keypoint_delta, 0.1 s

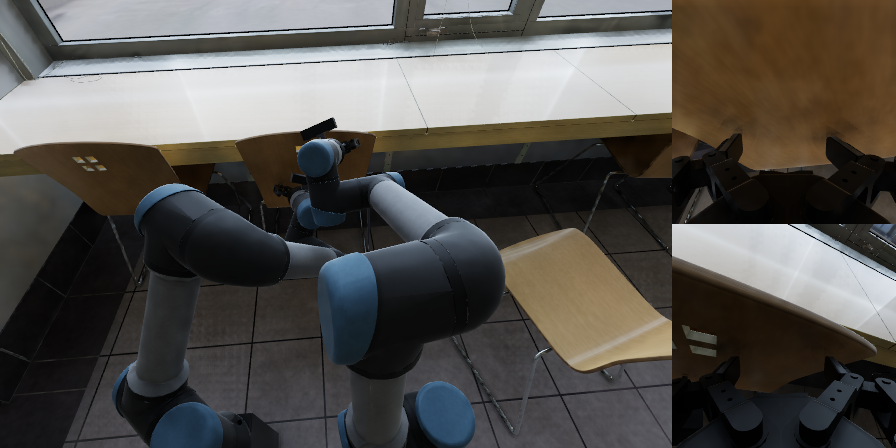R -5 564 767, 17 54 82, 92 -39 6, 85. L -168 751 803, -31 44 84, 91 39 13, 85. Camera 600, -2 76 65, 100 2 0

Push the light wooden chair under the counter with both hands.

R534501480491511488493517497 L493497492501499501501500501
